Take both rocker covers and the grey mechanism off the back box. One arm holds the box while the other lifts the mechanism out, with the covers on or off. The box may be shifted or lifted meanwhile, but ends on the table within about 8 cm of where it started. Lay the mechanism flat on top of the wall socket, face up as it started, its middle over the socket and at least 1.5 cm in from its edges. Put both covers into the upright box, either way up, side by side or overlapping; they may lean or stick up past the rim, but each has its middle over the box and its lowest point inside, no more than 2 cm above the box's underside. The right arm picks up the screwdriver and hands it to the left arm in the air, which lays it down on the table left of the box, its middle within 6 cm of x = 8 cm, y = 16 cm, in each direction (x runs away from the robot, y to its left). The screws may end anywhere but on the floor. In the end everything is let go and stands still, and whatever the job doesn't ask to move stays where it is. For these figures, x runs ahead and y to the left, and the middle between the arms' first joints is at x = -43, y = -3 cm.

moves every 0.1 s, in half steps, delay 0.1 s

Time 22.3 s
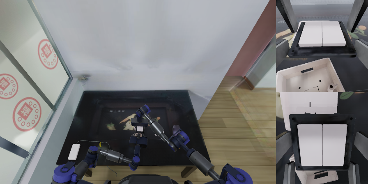C548 R500806410501599514600500492083e563743342 L498806401509537592600500491084e406769340

R500500500500500500507
hold
hold
hold
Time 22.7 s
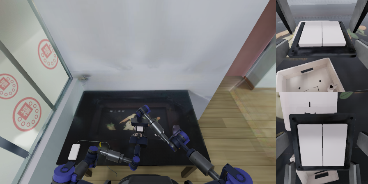C548 R500806410501599514600500491091e563743342 L498806401509537592600500491084e406769340

hold
R500488500499500503500
R500478500
R499474498491500510500
R497476492485498518500
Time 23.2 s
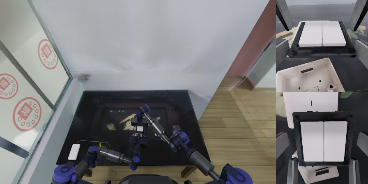C548 R499803409498599510600503491090e564743343 L498806401509537592600500491084e406769341

R500476494485500518500
R501478496485500518500
R499488498497456510500
R500498500511414500500
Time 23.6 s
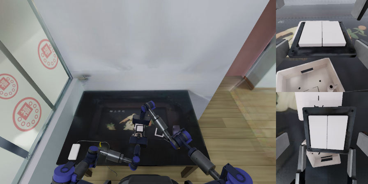C548 R499798408485599501599515506090e567743346 L498806401509537592600500491084e406769341

R503500501514404497500
R502500499514400497500
R501498502515400499489
R501498502515400499489
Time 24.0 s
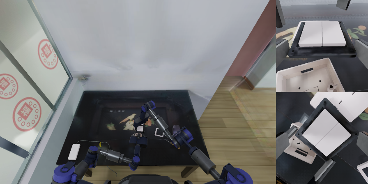C548 R499798408486599501564509576083e570742348 L498806401509537592600500491084e406769341

R501500502512404498487
R501500502512406498489
R501498502508450499500e499504498
R500500500503494501500e495506493
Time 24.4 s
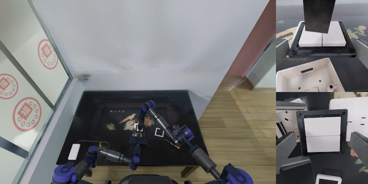C548 R500798409486599501510500600071e571741349 L498806401509537592600500491084e406769341

hold
hold
hold
hold
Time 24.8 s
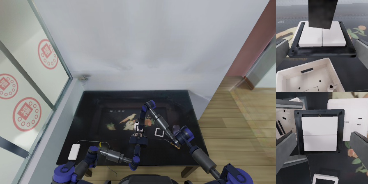C548 R500798409486599502510500600070e571742349 L498806401509537592600500491084e406769341

R502506499
R501512497
R499514498
R499512498
R499510498500498500500
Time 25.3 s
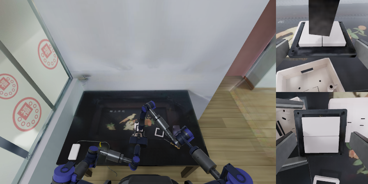C548 R499800408485599502510500600070e571743348 L498806401509537592600500491084e406769341

R499510498
R499508498
R499508498
R499508498e490504491
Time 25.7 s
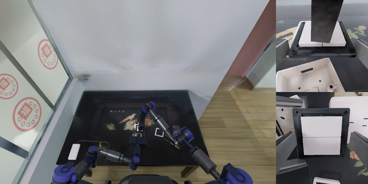C548 R499802408486599501509500600070e571744348 L498806401509537592600500491084e406769341

R502506499e490504489
R499504498
R499504498
R499506498
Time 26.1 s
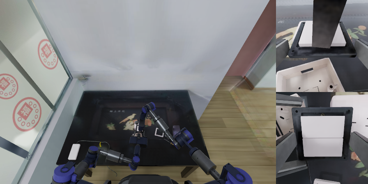C548 R500803407486599501509500600070e570745346 L498806401509537592600500491084e406769341

R499506498
R499504498
R500504500
R500506500
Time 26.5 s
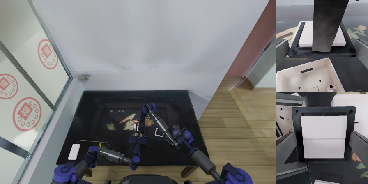C548 R499804407485599501509500600070e570746346 L498806401509537592600500491084e406769341

R499506498
R499504498
R500504500
R500504500
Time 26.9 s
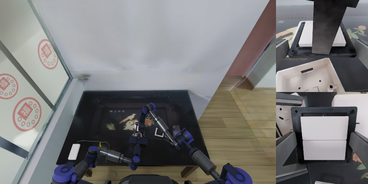C548 R499805407485599501509500600070e570746346 L498806401509537592600500491084e406769341

R499504498
hold
Re492500495
Re492500495
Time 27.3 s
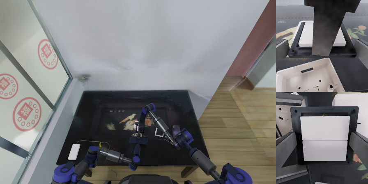C548 R500806407486599501509500600070e570746346 L498806401509538592600500491084e406769341

hold
hold
hold
hold
R500502500500498500475
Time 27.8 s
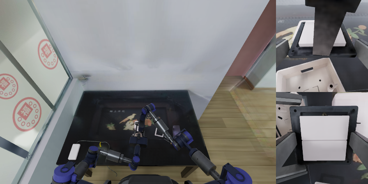C548 R499806407485599501509500600070e570747345 L498806401509538592600500491084e406769341

R500500500500498500475
R500500500500500500487
R502500499500500500487
R500500500500500500487
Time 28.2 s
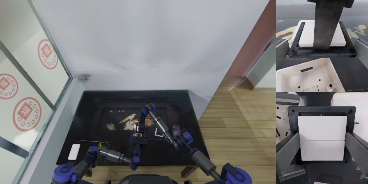C548 R500806407486599502509499600059e570747345 L499807400509538592600500490084e406769340

R500496500
R500490500 L500502500
R500494500
R500494500
R500490500
R500492500
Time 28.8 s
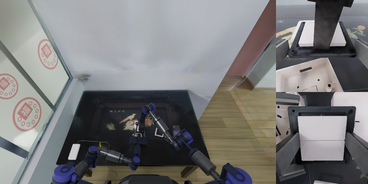C548 R500805407486599502509500600059e570746345 L499806400509537592600500490084e406769340

R499492498
R499492498
R499492498 L500504500
R497492497 L497504499
